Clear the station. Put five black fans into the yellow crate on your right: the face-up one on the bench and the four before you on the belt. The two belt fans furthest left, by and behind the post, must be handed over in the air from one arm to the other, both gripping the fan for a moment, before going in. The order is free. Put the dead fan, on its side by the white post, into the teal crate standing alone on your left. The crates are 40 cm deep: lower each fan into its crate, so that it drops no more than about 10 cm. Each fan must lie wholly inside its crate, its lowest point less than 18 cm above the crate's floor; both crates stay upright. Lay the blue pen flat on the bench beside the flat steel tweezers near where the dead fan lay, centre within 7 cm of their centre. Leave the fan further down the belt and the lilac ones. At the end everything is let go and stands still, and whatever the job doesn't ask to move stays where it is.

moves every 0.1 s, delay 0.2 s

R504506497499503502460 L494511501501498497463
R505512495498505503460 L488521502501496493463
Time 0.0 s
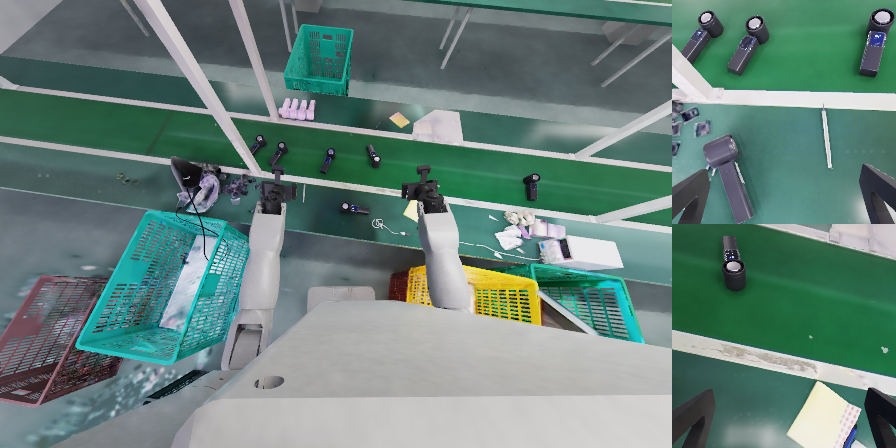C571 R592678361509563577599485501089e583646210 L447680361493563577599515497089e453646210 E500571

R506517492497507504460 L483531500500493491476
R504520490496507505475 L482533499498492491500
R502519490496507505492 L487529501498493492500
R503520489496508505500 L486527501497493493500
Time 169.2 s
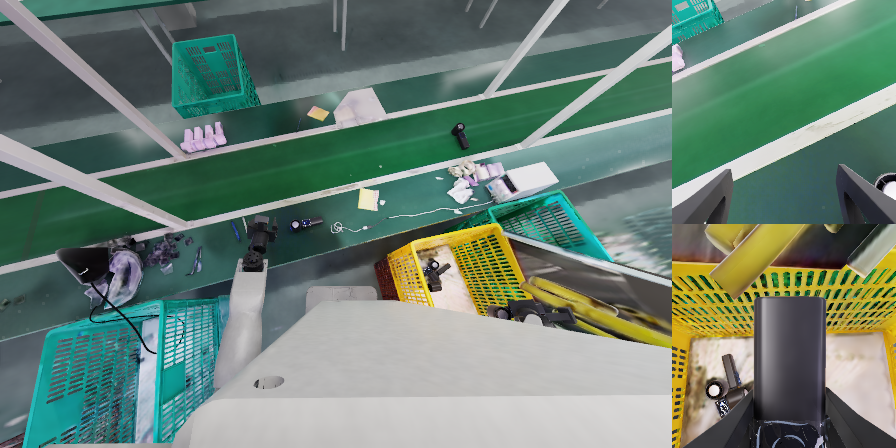C570 R675683239562577514520503402037e575621148 L430682327497539592596526493062e449636172 E500571

R494505503
R498502500
hold
hold
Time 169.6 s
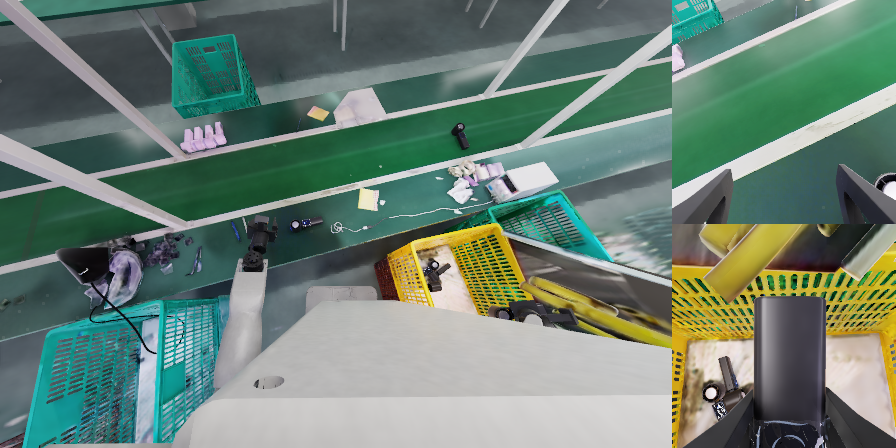C570 R675683239562577514519502402037e572623150 L430682327497539592596526493062e449636172 E500571

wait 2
R499512500499500502490
R497524499498500505490
R496535499498500507490
R495538502499499508490e497514518
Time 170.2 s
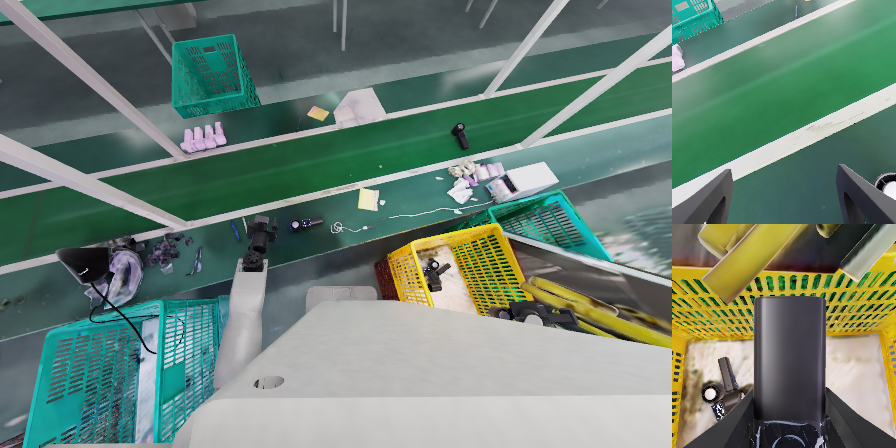C570 R675685238562577513519502402037e572623151 L430682327497539592596526493062e449636172 E500571

R496534503499499508490e496514518
R495533504499500507490
R494537502499501508490
R495539500499500509490
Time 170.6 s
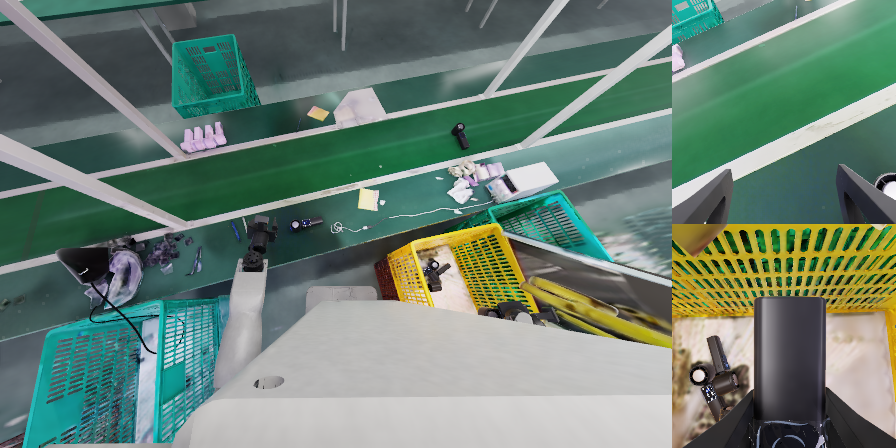C570 R673699238554584511519501402037e572627155 L430682327497539592596526493062e449636172 E500571

R498524501499500506490
R499522503499500505490
R498528505499500506490
R497537504499500508490
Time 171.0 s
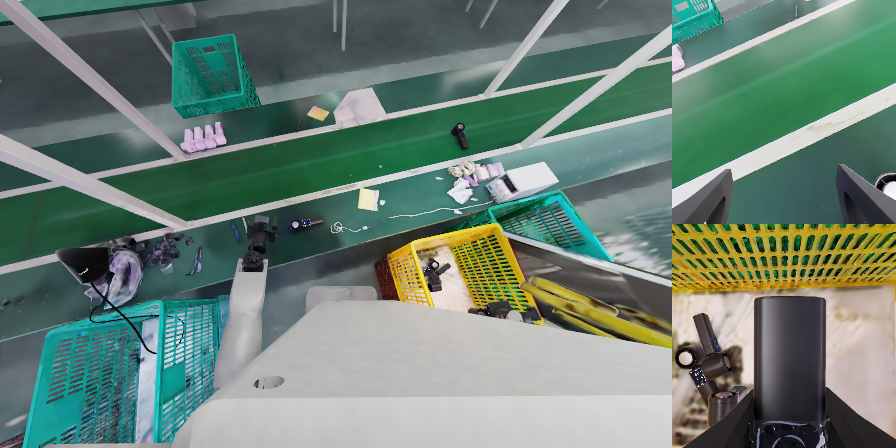C570 R671712236546589509519500402037e574629159 L430682327497539592596526493062e449636172 E500571

R497525502499500505490
R497524502499500505490
R497529503499499507490
R497537503499499509490
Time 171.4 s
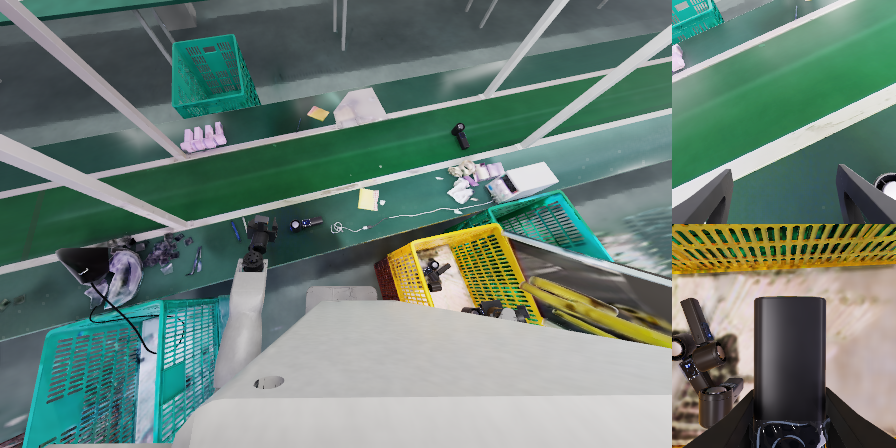C570 R670723236539592507518500402037e577631164 L430682327497539592596526493062e449636172 E500571

R499523502499500505490
R499523502499500505490
R497529504499500507490e517505513
R497538503499500508490
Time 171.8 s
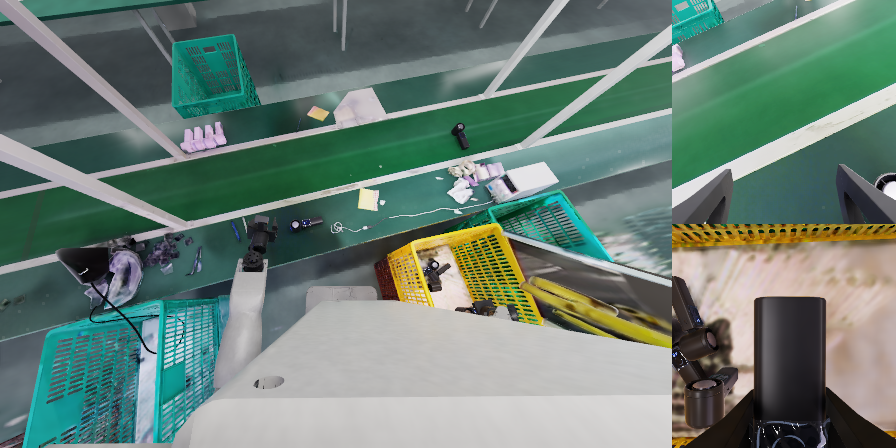C570 R669734236531595505519500402037e581633168 L430682327497539592596526493062e449636172 E500571

R499523503499500505490
R499523502499500505490
R498528504499500507490
R498537502498500508490
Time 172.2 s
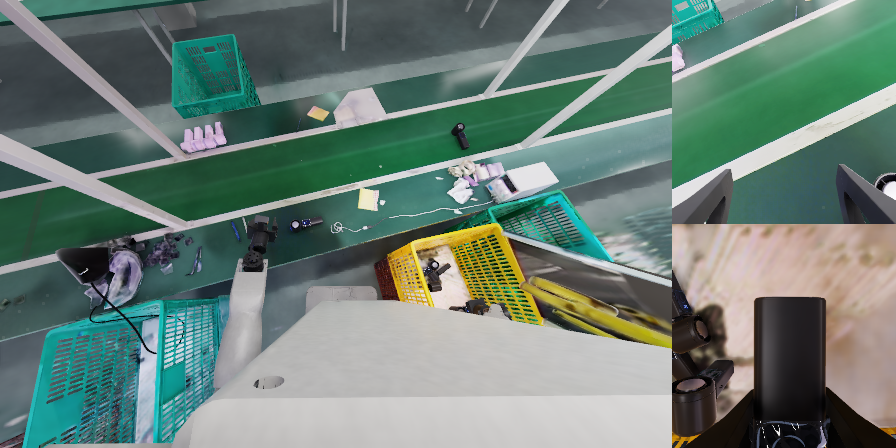C570 R667746236522597504519500402037e586635173 L430682327497539592596526493062e449636172 E500571

R499523504499500505490
R499522504500500505490
R497528505500500507490e522503522
R499534500498500508490
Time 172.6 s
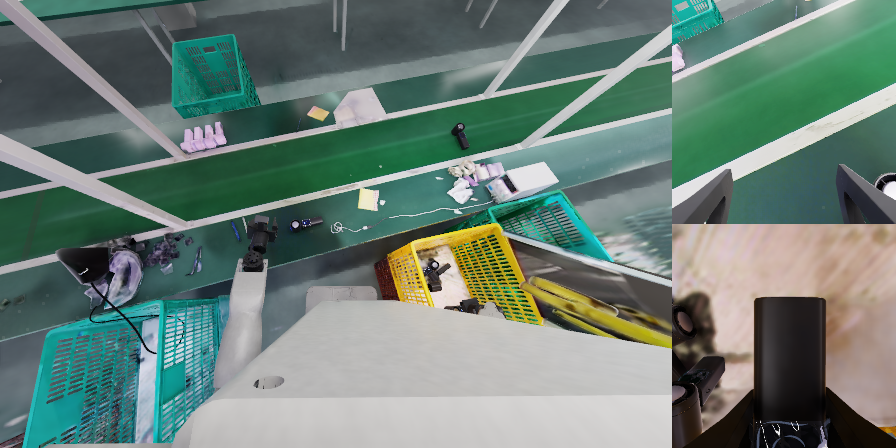C570 R666757236514599502519499402037e592637181 L430682327497539592596526493062e449636172 E500571

R502533502498500507490
R501534504498500506490
R503530506499500504490
R503525507500500503490
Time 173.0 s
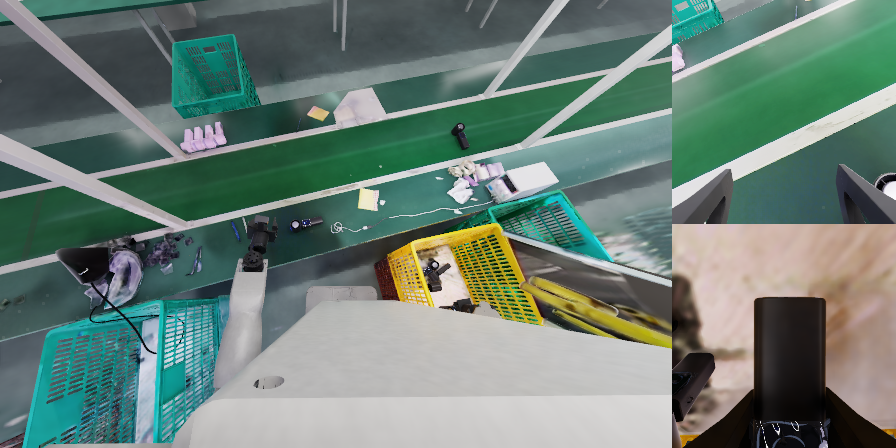C570 R664771234504600500518499402037e599638191 L430682327497539592596526493062e449636172 E500571

R503522505
R505521503
R504519504
R503511504
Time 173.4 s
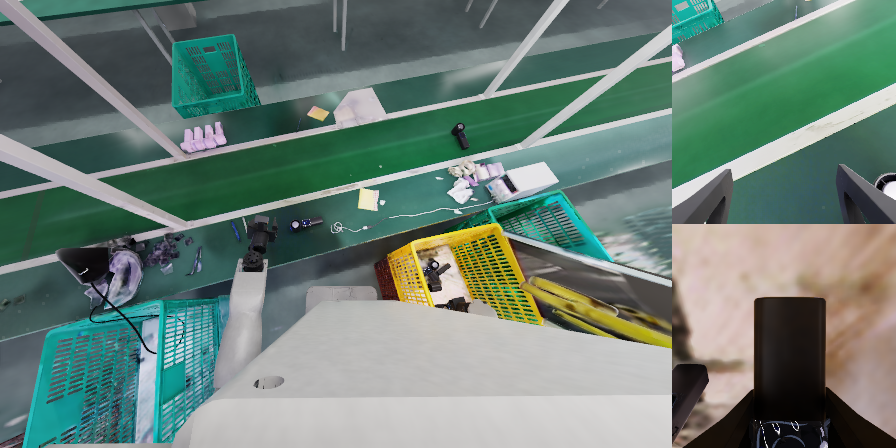C570 R663781235500600500519500402037e606639206 L430682327497539592596526493062e449636172 E500571

R504511507
R505507508501500500527
R504506500499500500527 L500502501
R502503497499500500525 L500504500
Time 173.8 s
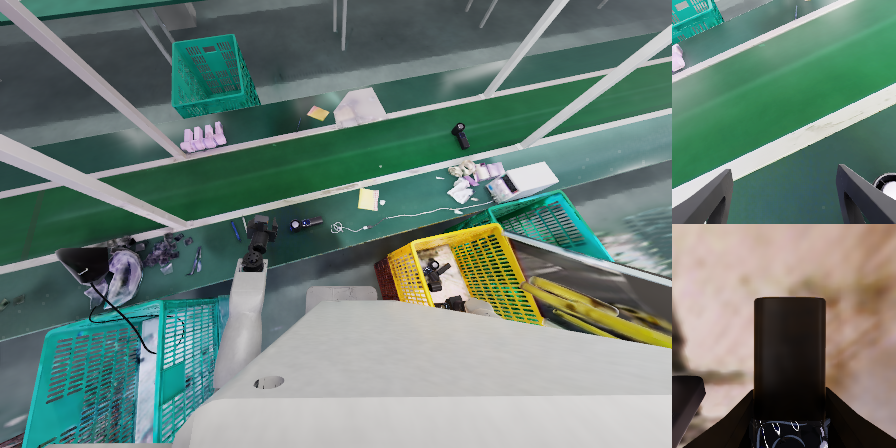C571 R660790229500600501518501402038e605643211 L428685321497538592596527492062e444640166 E500571

R501502498500500500506
R500502499
R500502498
hold
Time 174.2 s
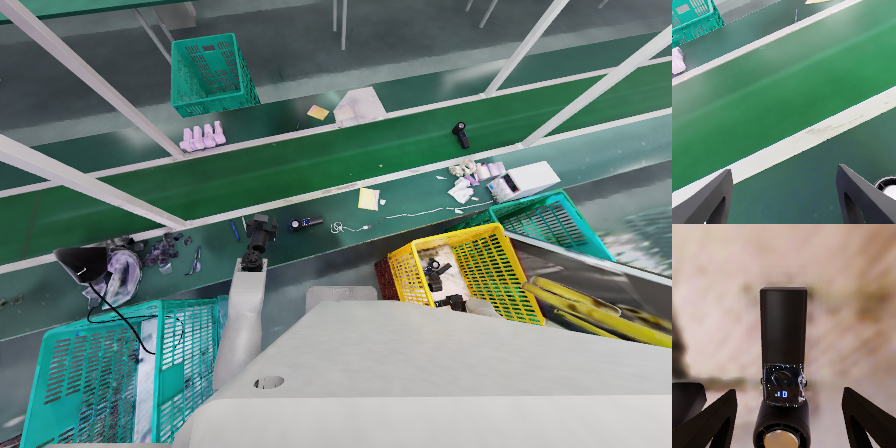C571 R660789229500600501518500402062e606642212 L428683322498538593596527492062e444640165 E500571

R500496500
R500490500500500498500
R500481498501500497500
R493470492501500496500
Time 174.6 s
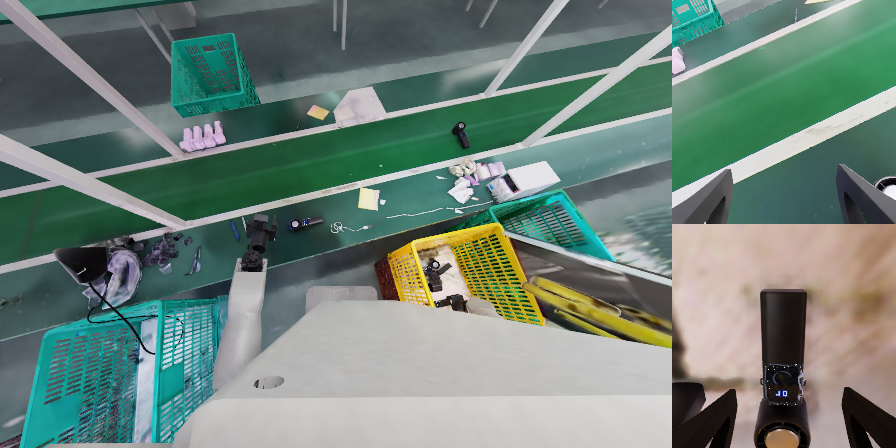C571 R662787230502600500518500402062e605642208 L428683322498538593596527492062e444640166 E500571

R491461491501500496500
R493449492502500494500e465496430
R495440497502500492500e465493434
R496434497502500491500e465490439
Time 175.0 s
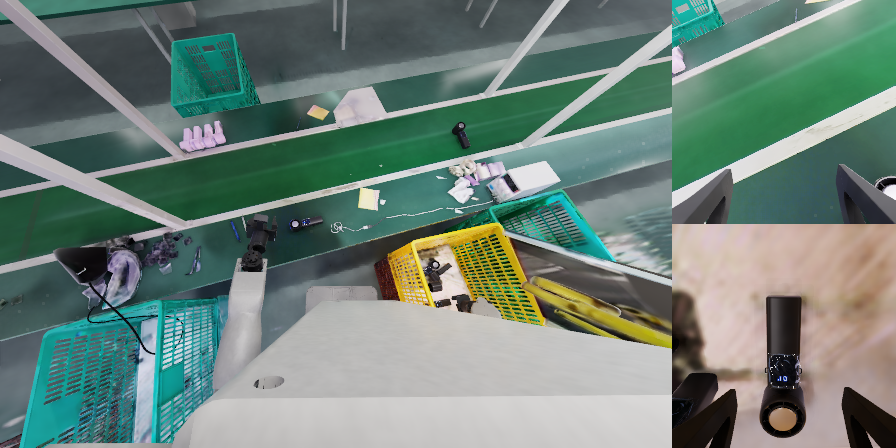C571 R663776229507600501518499402062e597643187 L428683322498538592596527492062e444640166 E500571

R495432498503500492500e466488444
R495432498503500492500e469487451
R496436495502500492500e472487457
R496441496502500492500
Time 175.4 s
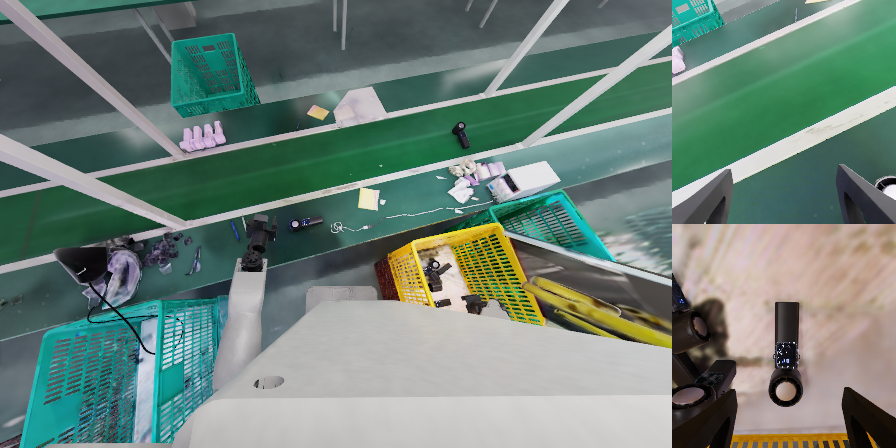C571 R664753230518598503518500402062e587639168 L428683322498538592596527492062e444640166 E500571

R496446497502501493500
R496448498503501494500
R496448498502500494500
R497446499502500493500
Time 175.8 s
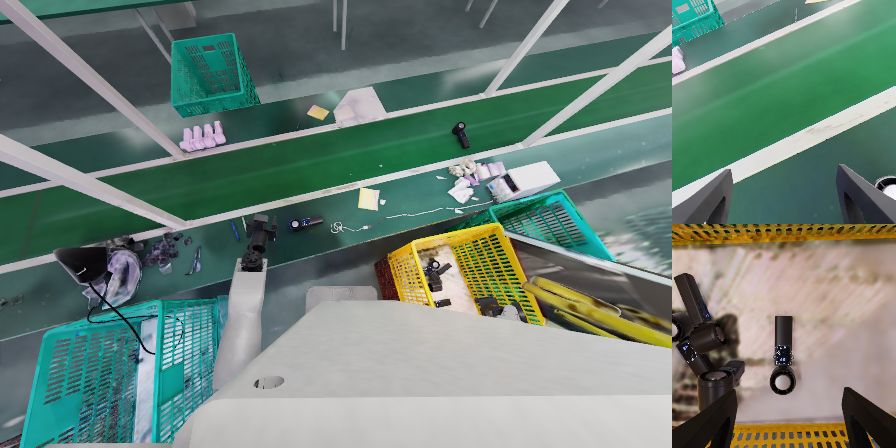C571 R664729229530595506518500402062e579634155 L428683322498538592596527492062e444640166 E500571

R498446498502500493500
R498447499502500494500
R498448499502500494500
R498470499501500496500
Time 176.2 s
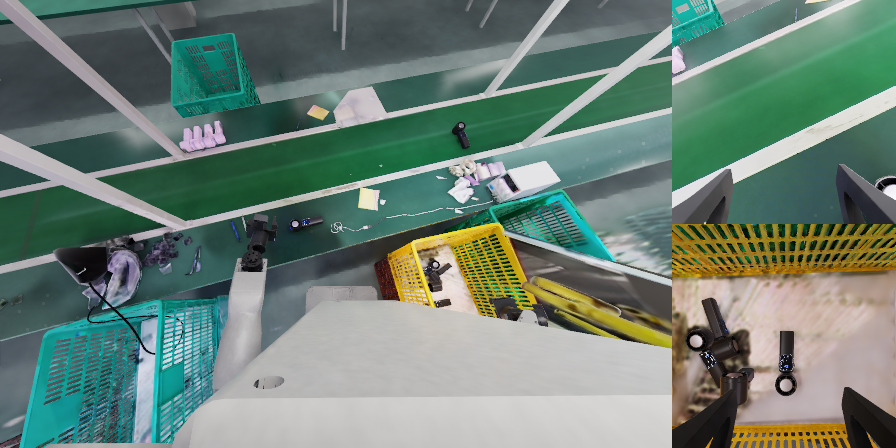C571 R665706230539592508519501402062e573630148 L428683322498538592596527492062e444640166 E500571

R497492499e491502500
R497505496e493504503
R496505499
R498503500
